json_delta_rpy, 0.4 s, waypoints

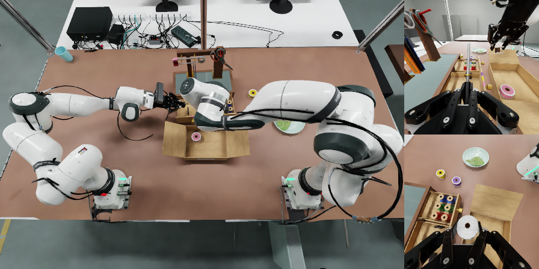R 313 -68 179, 7 -40 -91, -97 -25 3, 57. L 432 133 128, 6 -90 -43, -100 -7 0, 18. Camera -110 8 1027, 37 1 -93, 0 -100 -1

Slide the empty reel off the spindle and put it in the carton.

{"right": {"position": {"x": -29.8, "y": 7.3, "z": -40.1}, "rotation": {"roll": -13.5, "pitch": -4.9, "yaw": 3.7}, "grip": 0.19}, "left": {"rotation": {"roll": 0.1, "pitch": 0.0, "yaw": 0.1}, "grip": 0.00}}
